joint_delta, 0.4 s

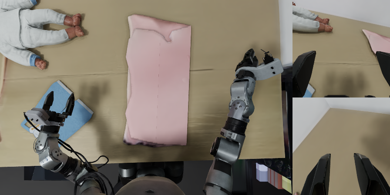R joints -62 -34 -12 50 59 16 -27, 459 -363 149, 77 -48 -42, -64 -60 -49, 29. L joints -19 30 49 -15 -21 56 -43, 315 315 157, 96 -17 -23, -11 -96 24, 82. Camera 301 4 713, 1 2 -100, 0 -100 -2

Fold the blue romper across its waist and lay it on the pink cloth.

R500500500500500500500501 L401532400647394499750500
